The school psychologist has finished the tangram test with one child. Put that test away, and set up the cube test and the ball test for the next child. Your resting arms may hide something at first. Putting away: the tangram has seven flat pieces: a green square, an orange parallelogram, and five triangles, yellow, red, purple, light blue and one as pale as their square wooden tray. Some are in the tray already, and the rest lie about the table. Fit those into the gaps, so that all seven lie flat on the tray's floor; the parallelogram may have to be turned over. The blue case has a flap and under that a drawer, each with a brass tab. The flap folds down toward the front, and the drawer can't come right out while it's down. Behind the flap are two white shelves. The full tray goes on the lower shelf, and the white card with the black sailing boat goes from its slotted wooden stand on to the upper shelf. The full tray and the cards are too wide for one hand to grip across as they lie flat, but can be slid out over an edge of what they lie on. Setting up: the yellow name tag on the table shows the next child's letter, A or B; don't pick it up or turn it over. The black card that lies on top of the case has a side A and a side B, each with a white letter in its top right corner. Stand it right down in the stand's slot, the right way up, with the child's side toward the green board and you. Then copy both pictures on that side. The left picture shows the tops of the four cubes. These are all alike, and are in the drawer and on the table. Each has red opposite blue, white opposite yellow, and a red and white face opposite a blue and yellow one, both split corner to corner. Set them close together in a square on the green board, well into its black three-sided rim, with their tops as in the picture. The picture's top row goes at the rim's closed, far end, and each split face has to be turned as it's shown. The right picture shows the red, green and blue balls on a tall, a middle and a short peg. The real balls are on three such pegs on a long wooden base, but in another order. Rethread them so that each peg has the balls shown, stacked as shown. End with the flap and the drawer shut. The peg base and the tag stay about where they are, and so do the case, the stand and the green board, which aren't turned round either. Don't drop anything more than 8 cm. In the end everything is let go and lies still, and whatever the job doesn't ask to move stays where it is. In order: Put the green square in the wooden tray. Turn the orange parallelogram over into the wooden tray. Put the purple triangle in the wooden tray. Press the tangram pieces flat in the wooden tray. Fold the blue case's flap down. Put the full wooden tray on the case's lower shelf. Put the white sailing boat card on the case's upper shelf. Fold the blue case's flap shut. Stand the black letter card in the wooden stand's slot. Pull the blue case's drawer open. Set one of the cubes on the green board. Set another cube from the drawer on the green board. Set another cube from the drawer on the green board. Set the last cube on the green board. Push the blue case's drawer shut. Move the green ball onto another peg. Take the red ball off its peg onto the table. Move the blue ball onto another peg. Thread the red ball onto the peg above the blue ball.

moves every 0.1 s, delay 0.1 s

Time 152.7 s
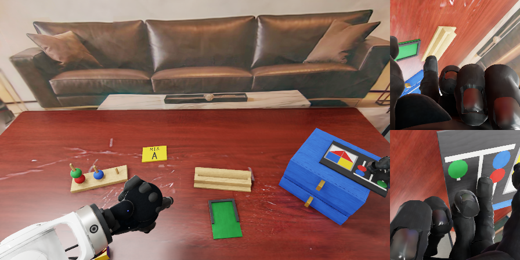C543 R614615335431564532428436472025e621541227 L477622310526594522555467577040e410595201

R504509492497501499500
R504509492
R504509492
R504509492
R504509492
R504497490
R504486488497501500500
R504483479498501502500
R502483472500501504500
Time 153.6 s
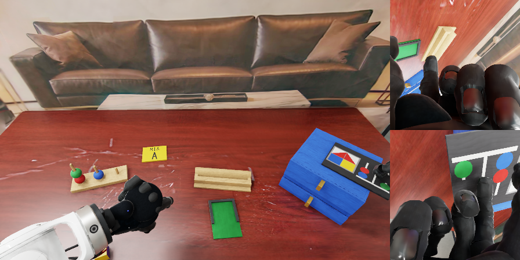C543 R615613330431565531428435475025e622539224 L477622310526594522555467577040e410595201

R503488470500501504500
R505495478498503509500
R507500483497505515500
R511504487496506517500
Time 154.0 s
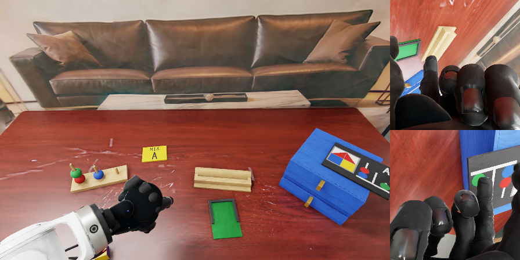C543 R616609320424557532436426479025e624534216 L477622310526594522555467577040e410595201

R514506488496506516500
R513507490496505516500
R514508491496506516500
R513508493496506516500
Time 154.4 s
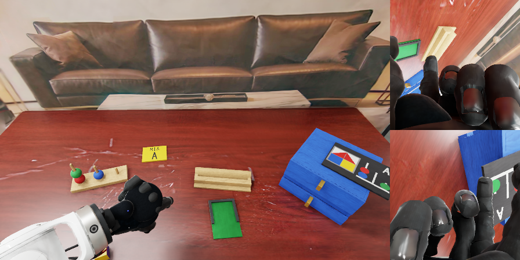C543 R620611315415539535455412488025e624534215 L477622310526594522555467577040e410595201

R512508493496506517500
R512509494496506517500
R513511495496505516500
R512511499496505516500
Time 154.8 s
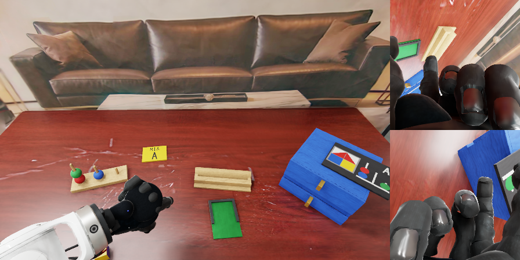C543 R623614313410518540478402496025e623537219 L477622310526594522555467577040e410595201

R512511501495506516500
R509511509497504510500
R507510514499502504500
R503507515
